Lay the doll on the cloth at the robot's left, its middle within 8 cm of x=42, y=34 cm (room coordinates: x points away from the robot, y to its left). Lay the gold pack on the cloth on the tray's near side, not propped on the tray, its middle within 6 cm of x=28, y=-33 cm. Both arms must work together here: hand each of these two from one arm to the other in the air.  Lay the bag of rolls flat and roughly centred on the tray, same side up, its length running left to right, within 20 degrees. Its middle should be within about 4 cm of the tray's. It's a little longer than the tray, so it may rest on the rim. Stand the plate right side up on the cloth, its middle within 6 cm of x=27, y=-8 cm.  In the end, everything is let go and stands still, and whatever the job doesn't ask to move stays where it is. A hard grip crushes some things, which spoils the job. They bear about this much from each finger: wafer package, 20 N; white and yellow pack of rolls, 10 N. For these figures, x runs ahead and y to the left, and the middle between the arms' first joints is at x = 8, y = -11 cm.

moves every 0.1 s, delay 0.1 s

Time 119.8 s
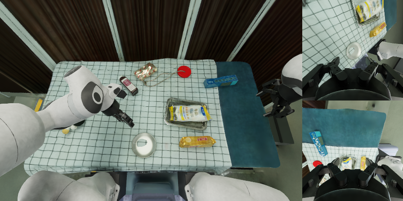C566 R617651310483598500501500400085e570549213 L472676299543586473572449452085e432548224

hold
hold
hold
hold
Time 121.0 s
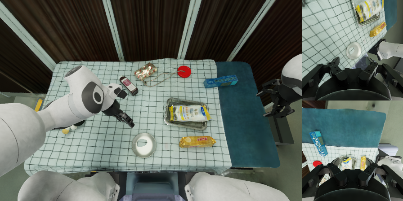C566 R617651310483598500501500400085e570549213 L472676299543586473572449452085e432548224

done
